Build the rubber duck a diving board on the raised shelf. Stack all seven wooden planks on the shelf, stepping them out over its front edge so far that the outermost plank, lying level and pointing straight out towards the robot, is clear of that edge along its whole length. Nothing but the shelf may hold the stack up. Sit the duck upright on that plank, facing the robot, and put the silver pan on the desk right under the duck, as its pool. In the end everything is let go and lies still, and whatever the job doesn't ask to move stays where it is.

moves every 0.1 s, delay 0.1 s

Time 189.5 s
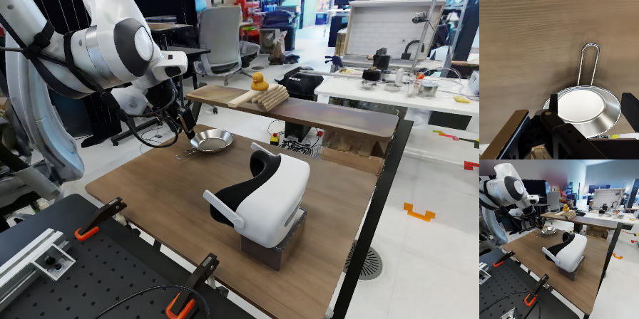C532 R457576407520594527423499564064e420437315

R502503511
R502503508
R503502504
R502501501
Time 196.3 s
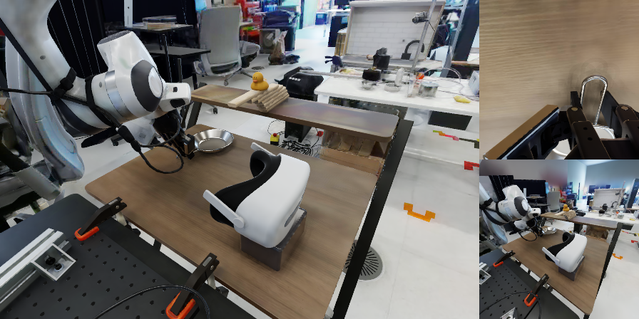C532 R457595409521594526423500564024e419450326

R500501500500500500475
R500501500500500500475
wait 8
R500497500
R500493500
R505489500500504500490
R510484500500507500490
R516485501500515500490
R519487501500520500490
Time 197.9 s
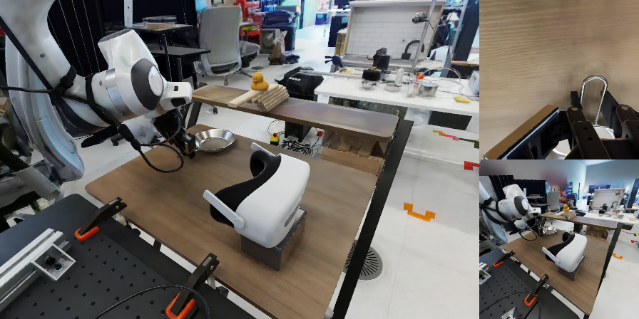C532 R459594409522594525425500567024e419449326

R521490503500524499490
R521493505500526499490
R522496507501528499490
R523498509501528499490
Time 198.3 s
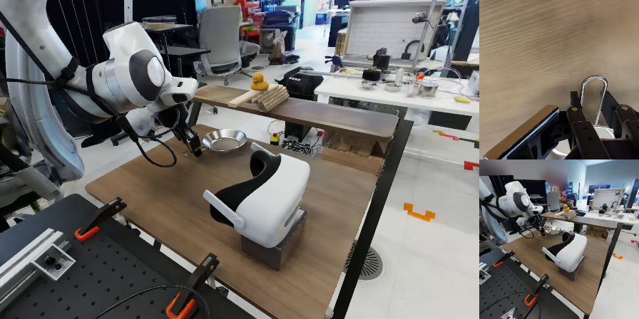C532 R465591407528594518446500584024e415448326

R525501510501528499490
R526503511501528499490
R527504511501527499490
R527505511501526498490
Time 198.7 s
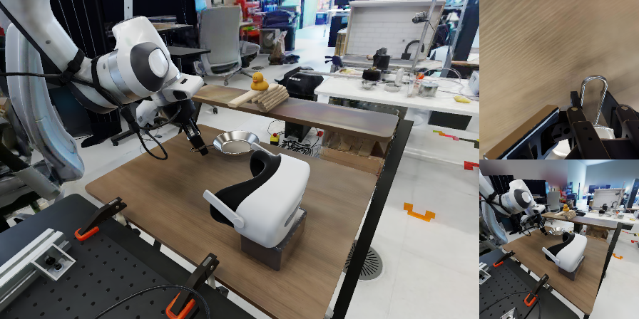C532 R470590407531595510468500595024e413450327

R524505511500524498490
R522505512500522498490
R518504512500518498490
R516504512501514498490
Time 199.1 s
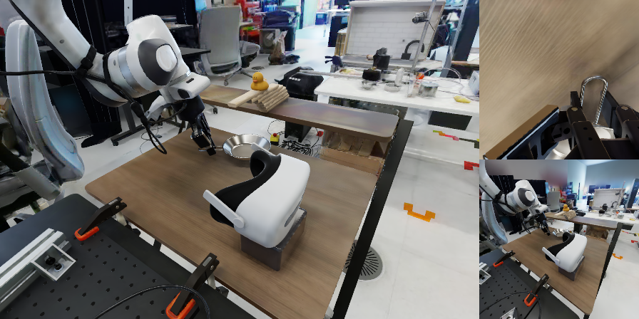C532 R476590407533595502492501600024e412453329

R513504511501510498490
R511504510500507499490
R508504509500504499490
R506503509500503499490
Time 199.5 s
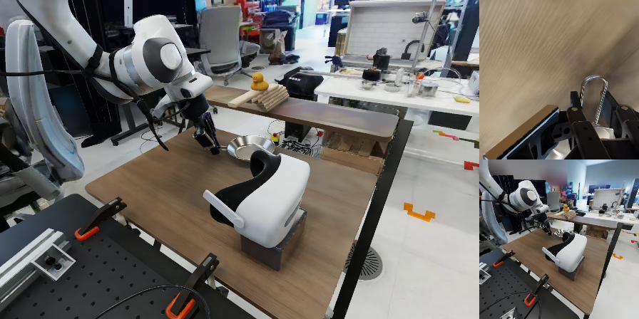C532 R479590408533594499501500600024e412455331

R506503508
R506503508
R506503507
R505503507
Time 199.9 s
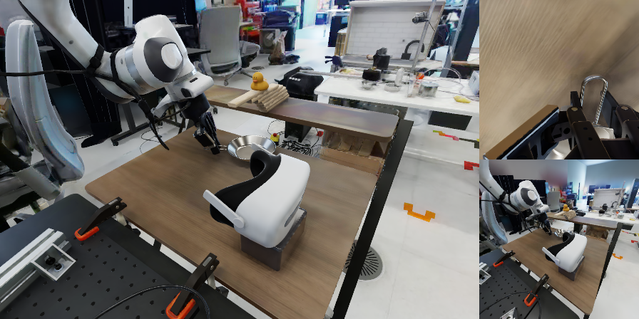C532 R479590408533594499502500600024e412455331

R504503505
R502502503
hold
hold
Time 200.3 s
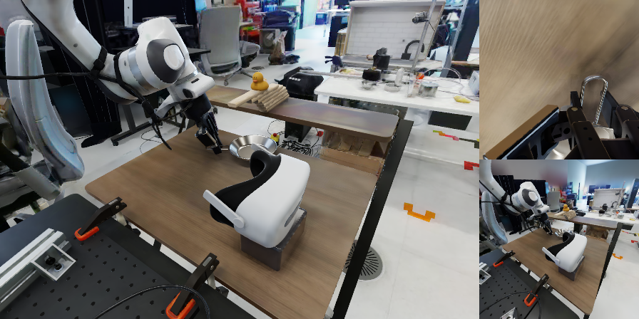C532 R480592410534594499503500600024e412457332

hold
R500499499
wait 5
R499499499
R499499499
R498499499
R498499499
R498499499
R498499499
R498499499
R498499499
R503500500
R508501500
R508501500
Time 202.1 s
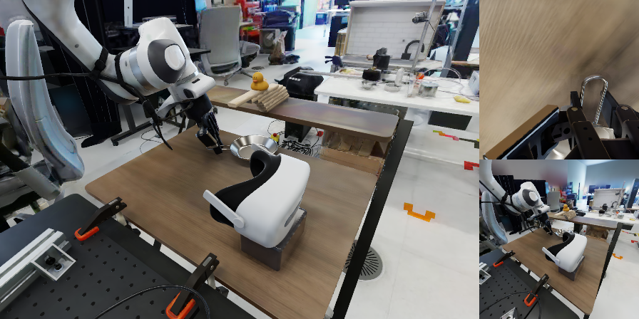C532 R481591410534594499503500600024e412458332

R509503501
R509505503
R509506505
R510508506
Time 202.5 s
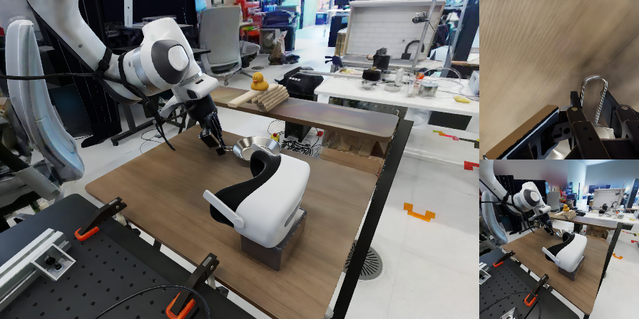C532 R483592409534594498504500600024e414458332

R509508506
R507510506
R506512507
R505511507
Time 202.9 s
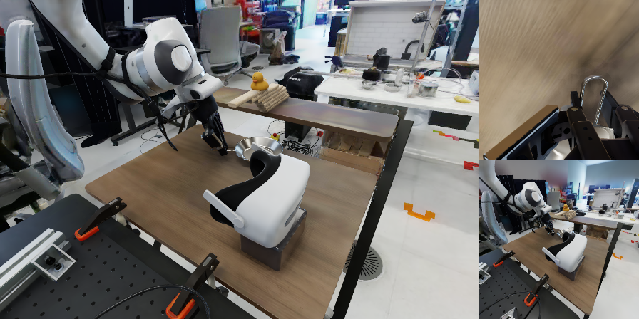C532 R484592408533594498505500600024e415458332

R505510507
R505509507
R505508507
R505508507
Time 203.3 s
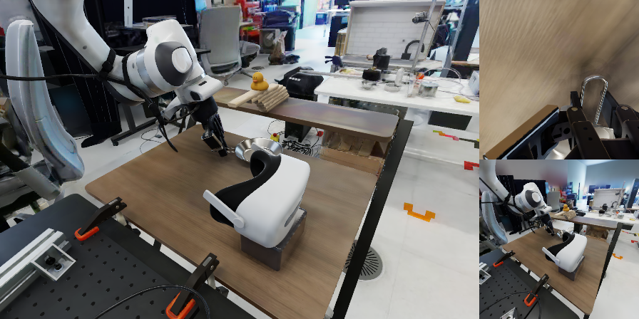C532 R484593409533594498504501600024e415459333

R505507506
R504506505
R502503504
R501501502
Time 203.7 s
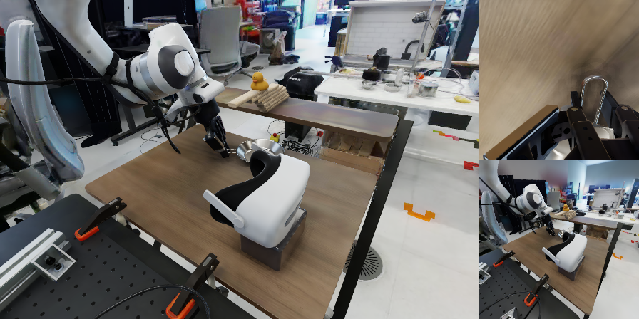C532 R485595410534594498503501600024e415461334

hold
hold
hold
hold
R499499499500500500527
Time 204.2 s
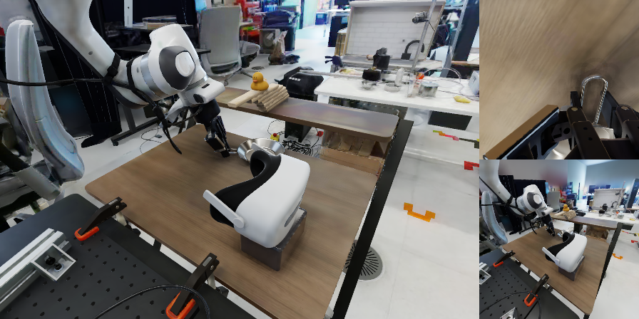C532 R486595411534594499503500600024e416461334

R499499499500500500527
R499499498500500500527
R499499498500500500519
R499500498500500500511
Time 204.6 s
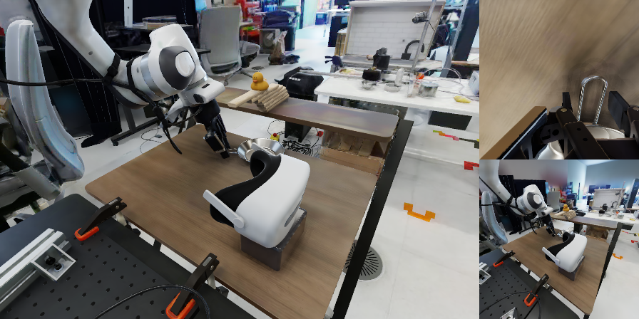C532 R486595411534594499503500600045e416461334

R499500498
R499500498
R499500498
R499499498
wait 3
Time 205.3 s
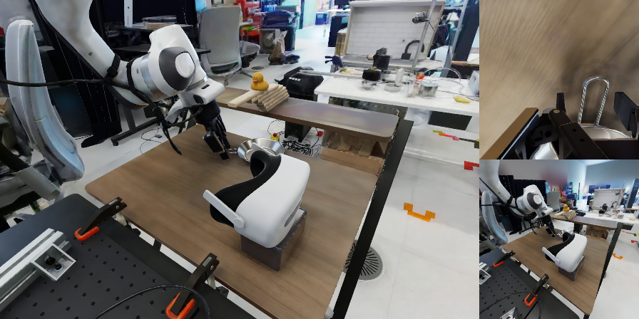C532 R486595410534594499503500600052e415461334

R499498500
R493493500
R486487500
R468472498
R453459495
R441449488
R436444480
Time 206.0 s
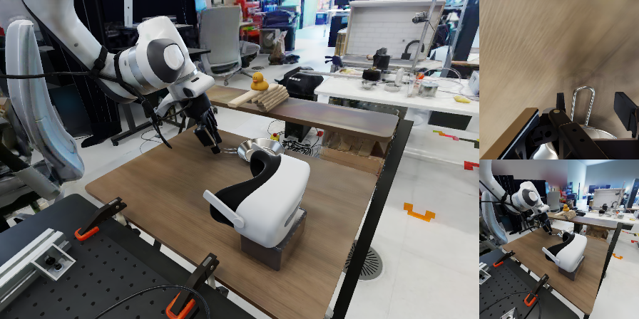C532 R475588413533594502501498600052e410454330

R441447475498502499500
R448452473497503499500
R462462474497503499500
R472469478498503499500
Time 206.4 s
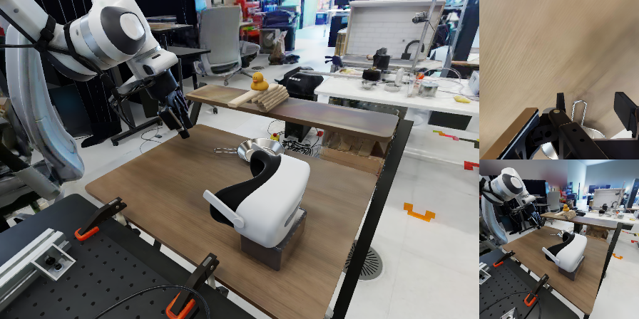C532 R458576409533594501501498600052e401444323

R485478483498503498500
R494484486498502498500
R500489490498502497500
R503491492498502497500
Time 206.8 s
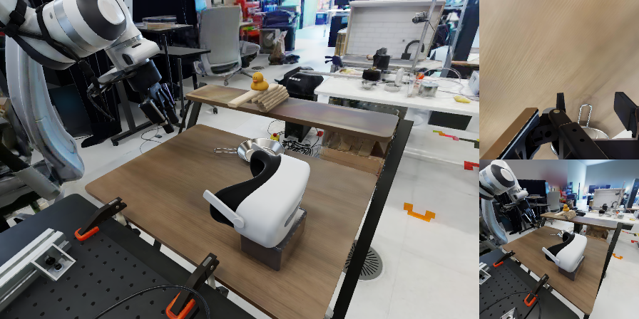C532 R451570406532595501501499600052e399438317

R504492494498502497500
R504493496499502497500
R504492497499502497500
R504492497499502497500
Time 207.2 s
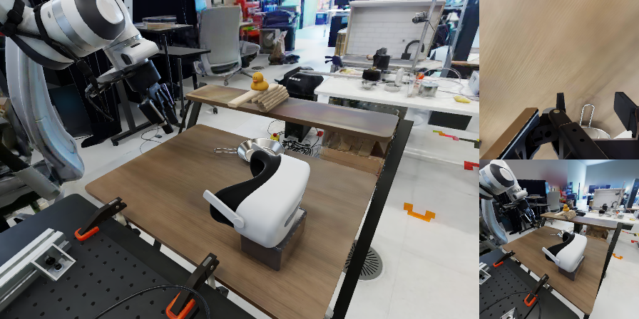C532 R451570405532595501501499600052e399437316

R503493497499502498500
R502495498
R501498499
hold
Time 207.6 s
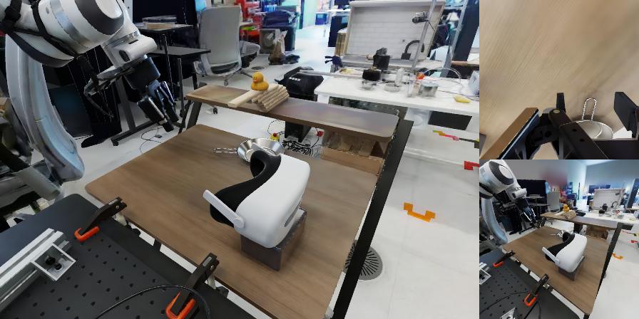C532 R452568404534594499503500600052e399437316

hold
hold
hold
hold
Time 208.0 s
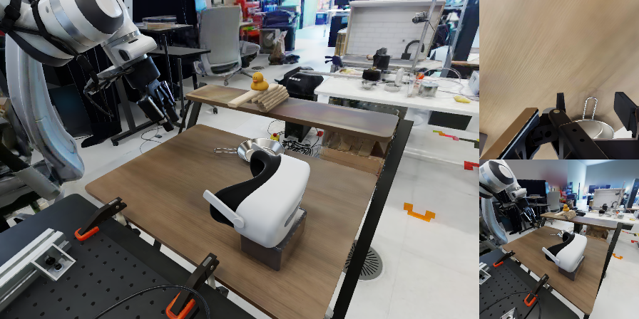C532 R452568404534594499503500600052e399437315

hold
hold
hold
hold
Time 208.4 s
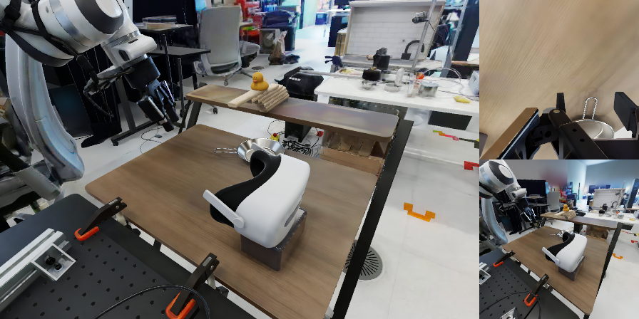C532 R452568404534594499503500600052e399437315

hold
hold
hold
hold
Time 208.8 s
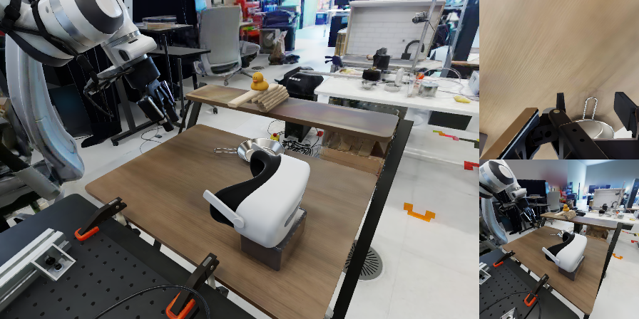C532 R452568404534594499503500600052e399437315

done
